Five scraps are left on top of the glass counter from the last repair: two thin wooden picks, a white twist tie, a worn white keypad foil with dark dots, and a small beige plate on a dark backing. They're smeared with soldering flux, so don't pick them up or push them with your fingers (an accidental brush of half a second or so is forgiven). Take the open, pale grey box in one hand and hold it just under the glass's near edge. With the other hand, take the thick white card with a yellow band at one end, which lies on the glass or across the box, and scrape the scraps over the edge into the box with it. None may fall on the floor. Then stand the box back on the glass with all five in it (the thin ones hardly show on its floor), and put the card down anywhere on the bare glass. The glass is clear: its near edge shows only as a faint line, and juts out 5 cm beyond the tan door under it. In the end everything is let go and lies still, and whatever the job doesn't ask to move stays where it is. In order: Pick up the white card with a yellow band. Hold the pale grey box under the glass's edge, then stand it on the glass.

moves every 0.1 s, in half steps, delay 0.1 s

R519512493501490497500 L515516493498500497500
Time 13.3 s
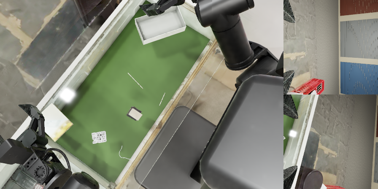C578 R497676368423559525532502595095e587668293 L394676270428526565567499574095e508670178

R537524484500480496500 L529530487494500494500
R578550478501468490500 L555558475489500490500e523496446
R602566471502458487500e628476501 L574576471488502488500e530492430
R624582469501454483500e640462506 L588596464484504486500
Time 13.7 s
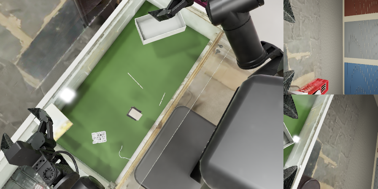C578 R504681362421560510513501599095e597667292 L401683266429532563566499575095e512670172

R632584466502450480500 L595598463483502484500
R623578467501454483500 L587590466485502483500
R610570473502458485500 L578580471486502485500e526484447
R577550481500472488500 L555556478491502489500e507484454
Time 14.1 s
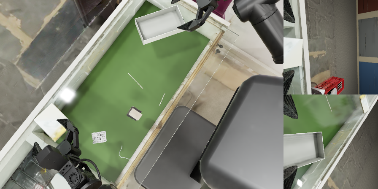C578 R526695355428567484477499597095e618660293 L417701259434546560567500574095e521668163

R552534489499484491500 L537536487494502494500
R525514494501492497500e522484510 L516514495
R512506500e514488508 L509504499
R506502501 L503500501
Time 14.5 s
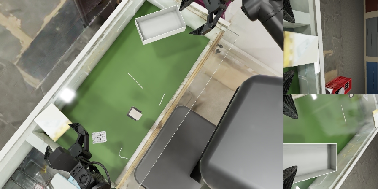C578 R535701352433570476466500594095e624656295 L423707257436550559568500574095e522666158

hold
hold
hold
R497522502500500500460 L500520507
R493542504500500500460 L498540513500502500500
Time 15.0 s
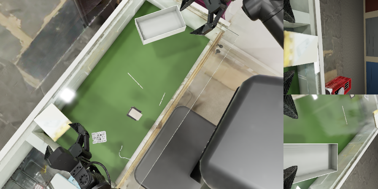C578 R535702353433570476466500594093e625656295 L424707257436550559568500574095e522666158

R489550502499500498460 L498550515
R486546499499500498463 L495548515e476500499
R486536497500500500479 L496538512e474498495
R488528496498500501488 L494530506
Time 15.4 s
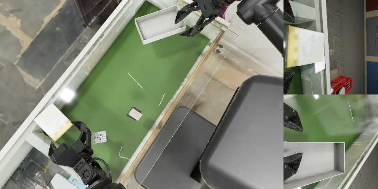C578 R534711353434571476466500594046e623657296 L423716260437550559568499573095e520667159

R491514496 L498514504
R494504499 L499502503
L498496504
L498496504
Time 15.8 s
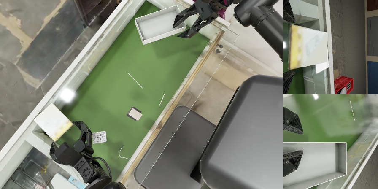C578 R533713352434571475466501594038e622658296 L423719260437550559568500573095e519667158

L499498503
hold
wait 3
R500500500500500500461 L500498500500502500460
R500500500500500500461 L500500500500502500460
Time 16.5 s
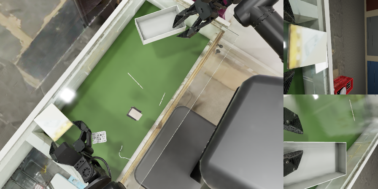C578 R532713352434571476466501594033e622658296 L423719260437550559568500573093e518667159

R500500500500500500471 L497500499498500501460
R500500500500500500491 L499500498500500500460
L500500500500500500460
L500500500500500500460
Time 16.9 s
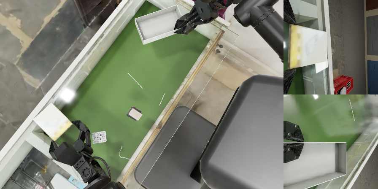C578 R532713352434571476466501594001e622658296 L423719260437550560569500573090e518667158

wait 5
R500482500 L500486500
R502462499 L500470500
R505460490503498501499 L499466498501506502490
R508468479503494501499 L501476497501512502490
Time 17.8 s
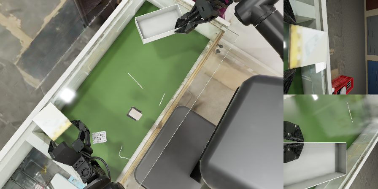C578 R533710352434571475466501594001e623657295 L423715261438550560569500572090e517666157

R522484449501490502499 L502490492498520501490
R531492427501486502499 L502494492498526501490
R547500396499480498499 L500496488498534501490
R553500380500478500499 L502502487498540501490
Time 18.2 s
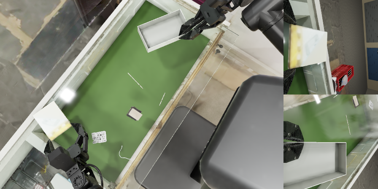C578 R537707341436571471458500591001e628655288 L424713260448550570580500559090e512663151

R557502371498478501499 L497500483499540503490
R560502369497476499499e567438438 L498500485499540503490
R559502370499476498499e569428448 L498502485499540503490
R562504368498474497499 L497502488499542503490
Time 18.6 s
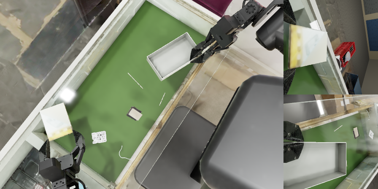C578 R547707316441570461444499583001e639647275 L425713258471549582594501533090e501657144

R561502366496476498499 L499504487497542502490
R559500367497476499499 L497500488497540502490
R557500367497476499499e549408470 L498500489499542503490
R557500367497478499499e549402484 L498500489499542503490
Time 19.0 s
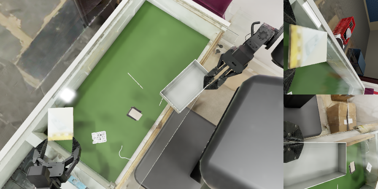C578 R558707291448571452431498572001e648634264 L427714255497550587600502502090e490652145

R562500371498474497499 L495502489499540503490
R555498379496478498499 L495498491499540503490
R536500413497486499499e520444502 L494500494499536503490
R522506437497490499499e519458519 L493496497501532502490
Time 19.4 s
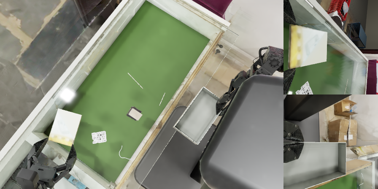C578 R568708268457571445421499561001e654619261 L428714252523551583596503472090e480651152

R514526461497492499499 L494498499500522500490
R503544475 L494496501500512500490
R494570487 L498498501501508502490
R488584488e486556534 L501500502501506502490
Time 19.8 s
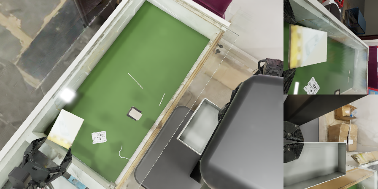C578 R571715261460571442419501558001e655618263 L428714252534551579591504458090e474651159

R480568486e486548530
R478544483
R458518474
R443506465
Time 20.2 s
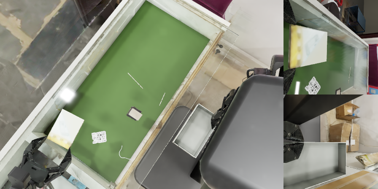C578 R568728257460571442418501558001e652627266 L428714252535551578590504457090e474651161

R412494444
R393490429e469546484
R385484411e466548486
R393484402499496506499
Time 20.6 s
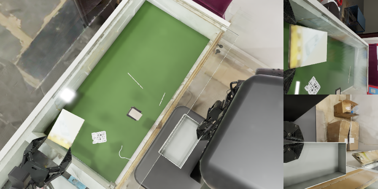C578 R553729246460572443419501558001e646635262 L428714252535551578590504457090e474651161

R407484402
R414484410e464538487
R441488435e480530513
R467490457
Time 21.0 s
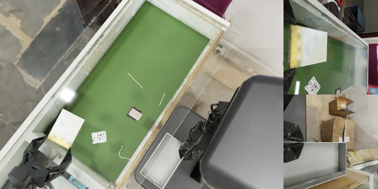C578 R536728229460571442418501558001e639642257 L428714252535551578590504457090e474651161

R485496483
R491494494e499504510
R494496499e502502511
R497496499
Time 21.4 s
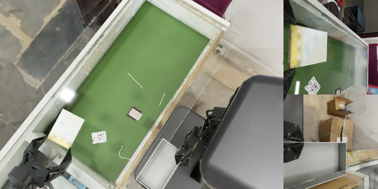C578 R533728225460571442418500557001e638644258 L428714252536551578590504457090e474651161

R499496498
R499496498
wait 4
L504510495
L507522493
L511528491
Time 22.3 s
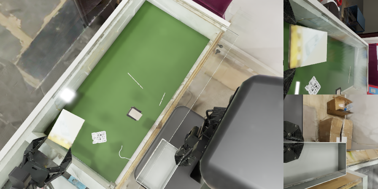C578 R533727225460571442418500557001e638645259 L428715251535551579590505456090e474651161

L511526491498500497490
L526516484
L541506479
L559504466
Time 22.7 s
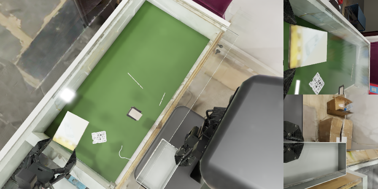C578 R533727225460571442418500557001e638645259 L432718250536551578590503456090e476652159

L569504460
L575506458
L576506460
L575506458
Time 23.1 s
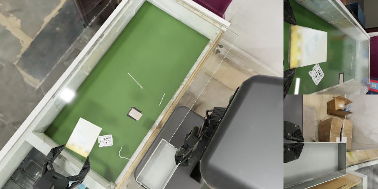C578 R533727225460571442418500557001e638645259 L445718243536551578590504456090e483649146

L575506458
L575504458
L576504460
L576504460
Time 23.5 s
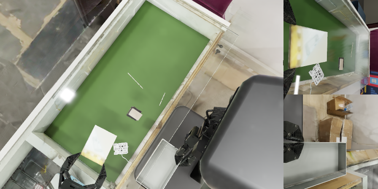C578 R533727225460571442418500557001e638645259 L459719236536551578590504457090e490644135

L576504460
L575504458
L575504458
L575504458
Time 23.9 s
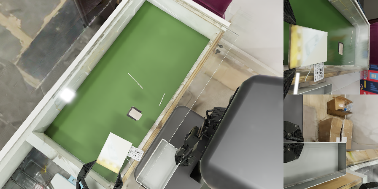C578 R533727225460571442418500557001e638645259 L473719230536550579590504457090e495637126

L576504460
L569504463
L562504467e529478478
L554504469e529482482
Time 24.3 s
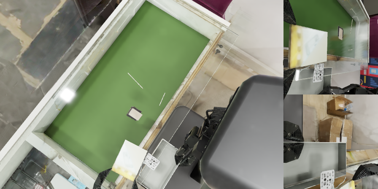C578 R533727225460571442418500557001e638645259 L486719223536551578590504456090e499630121

L552504473
L545502475
L542500477
L526484484
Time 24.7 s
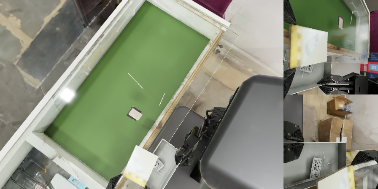C578 R533727225460571442418500557001e638645259 L496719218536551578590503456090e504626118

L515466493
L498470508
L492482517
L470492547
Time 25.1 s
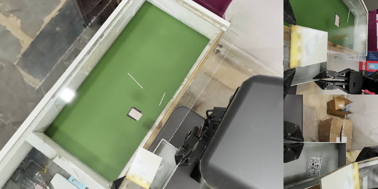C578 R533727225460571442418500557001e638645259 L498714218536551578590503456090e503622116

L455496572
L439496599
L427496615
L419492625
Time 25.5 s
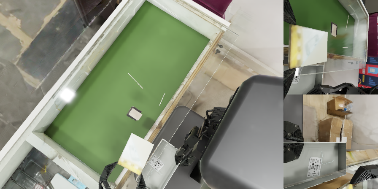C578 R533727225460571442418500557001e638645259 L489715232537552577590501456090e498631122

L419490627
L419492627
L419492625
L426492613
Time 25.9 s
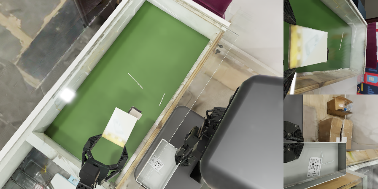C578 R533727225460571442418500557001e638645259 L474715256537551577590502456090e492647137

L433492602
L452496571
L467496546
L484500519
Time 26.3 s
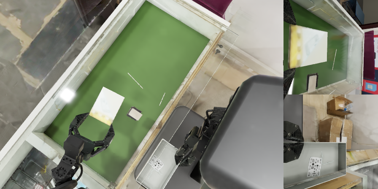C578 R533727225460571442418500557001e638645259 L464714273537551578590503456090e486656153

L494500506
hold
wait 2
R512500516 L505514497
R523500533 L509524495497500502490
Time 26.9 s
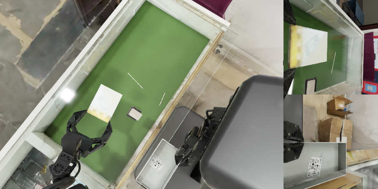C578 R533727225460570442418500557001e639644260 L462714275536551578590503456090e485656155

R543504563 L511528495
R554502577e538470570 L511524498
R563506588e540464576 L526514489
R565506587 L543506478
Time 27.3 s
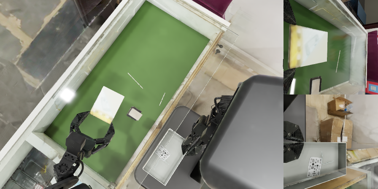C578 R541726236459569441418500558001e644640269 L464718274536552578590504456090e487657155

R563506583 L562506467
R561506580 L570506462
R546506559 L575506458
R532506541 L575506458
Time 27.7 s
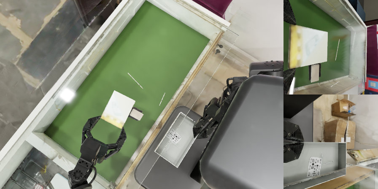C578 R552726251459570441418500557001e649633279 L476719269536552578590504456090e492655147

R516504518 L575506458
R508504509 L577506457
R502502503 L577506457
R500502504 L577506457
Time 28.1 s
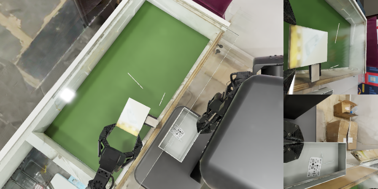C578 R555727254460570442418500557001e651631281 L490719262535552578590504456090e498650137

R500502504 L577506457
R500502504 L577508457
L569506463
L561506465
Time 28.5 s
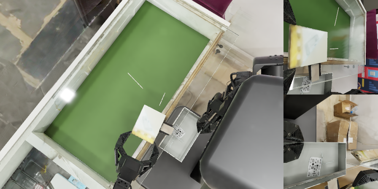C578 R555727255460571442418500557001e651631281 L504719255535551578590504456090e503645130

L557506467
L556506468
L550506471
L543504474
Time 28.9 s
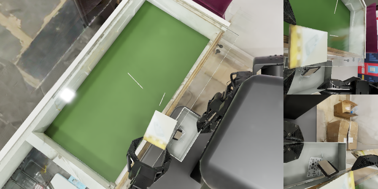C578 R555727255460571442418500557001e651631281 L514719250535552578590504456090e506641126

L527484483
L515468491
L494468509
L481482519
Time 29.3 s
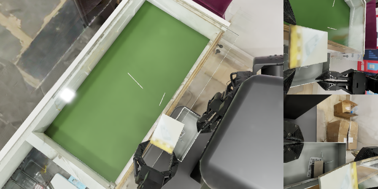C578 R555727255460571442418500557001e651631281 L519715248536552577590503456090e506638124

L453492545498502501490
L431494568
L407492590
L399494599504502502490
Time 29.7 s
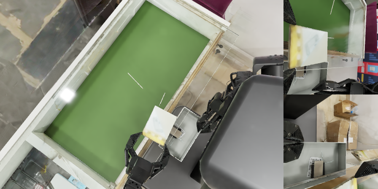C578 R555727255460571442418500557001e651631281 L510715256538554576589501455090e503645130

L390494607
L390494607
L392494606502500503490
L393492605
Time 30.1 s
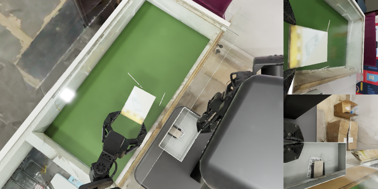C578 R555727255460571442418500557001e651631281 L491715276539553576588502453090e496657149

L391494605502502503490
L392494604
L400494594501502502490
L412492587
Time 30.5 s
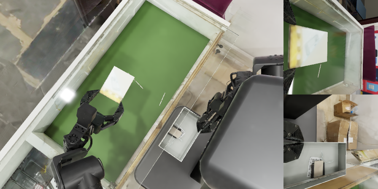C578 R555727255460571442418500557001e651631281 L471715295540553575588503452090e485662171

L436494560
L459494540
L480498517
L494496509
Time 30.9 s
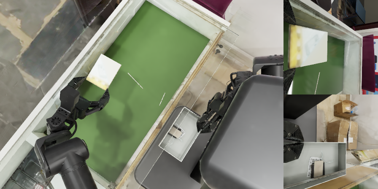C578 R555727255460571442418500557001e651631281 L460715306539553575588503452090e479660186

hold
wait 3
R514500519 L503510498
R529500539 L507522496
R550504566 L509528495
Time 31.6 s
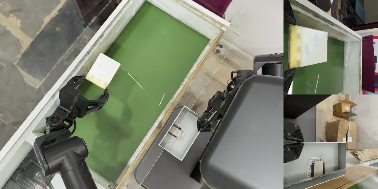C578 R556726257459570441418500557001e651630283 L459715306539553575587504452090e479660187

R561504577 L510526494
R552506566 L525516487
R539506544 L540508478
R518502517 L558506464
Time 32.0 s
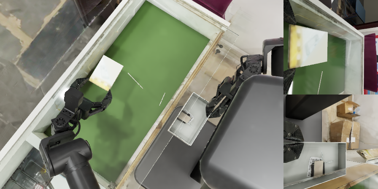C578 R565727270459570442418499557001e653625289 L463718305539553575587504452090e481661185

R510504505 L565506458
R503502498 L570506457
R503502498 L570506457
L570506457
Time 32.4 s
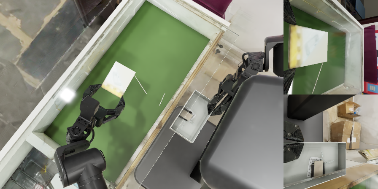C578 R566727272459571442418500557001e653624290 L475718298539553575587504452090e487663174

L571506454
L571506454
L570506457
L570506457
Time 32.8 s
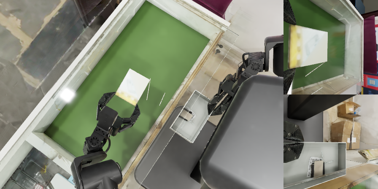C578 R566727272460571442418500557001e653624290 L489718291539553575587504452090e494663163

L572506456
L573506455
L574508457
L574508457
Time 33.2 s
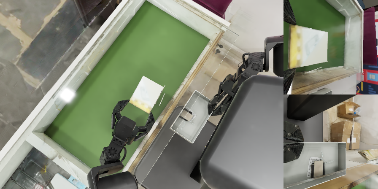C578 R566727272460571442418500557001e653624290 L502718283539553576588504452090e500662153

L575508454
L573508455e519478455
L573508455e519478458
L566508459
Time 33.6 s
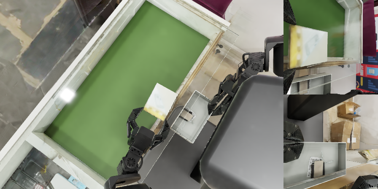C578 R566727272460571442418500557001e653624290 L515718276539552576588505452090e505659145

L559508462
L554506465
L552508466
L545504470
